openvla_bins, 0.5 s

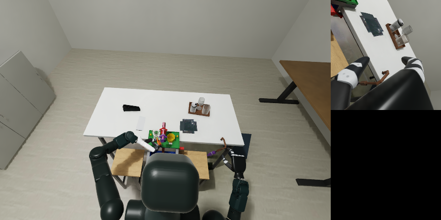R 398 278 980, -32 -45 83, 50 -83 -26, 51, tips 10 62 189, 26 129 188, 7 87 132, -14 98 127, -34 112 121. L -46 249 1111, 76 -10 64, 41 84 -36, 37, tips 10 97 186, 0 140 196, 15 94 146, 37 102 140, 57 114 132. Camera 1134, 2 -62 -78

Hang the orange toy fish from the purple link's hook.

128 128 128 128 128 128 141 128 128 128 128 128 128 128 128 128 128 128 128 128 128 128 145 132 131 128 128 128 50 128 128 128 128 128 128 128 128 128 128 128 128 128 128 128
